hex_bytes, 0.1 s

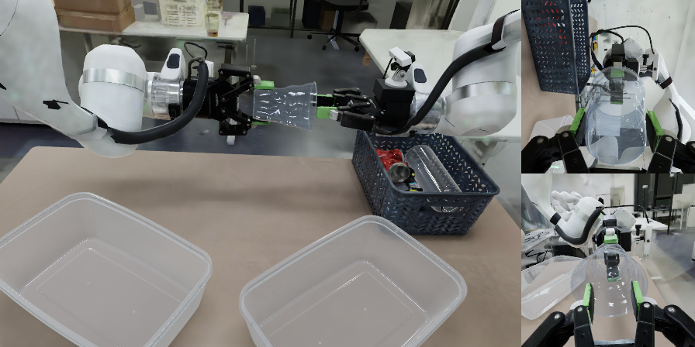R 135 323 645, -100 0 0, 0 1 100, 45. L 36 325 647, 100 0 2, 0 -100 0, 67. Camera 573, 4 61 79, 100 -6 0

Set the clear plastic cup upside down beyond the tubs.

7E781E7477AD7B2865767800800800800800800338
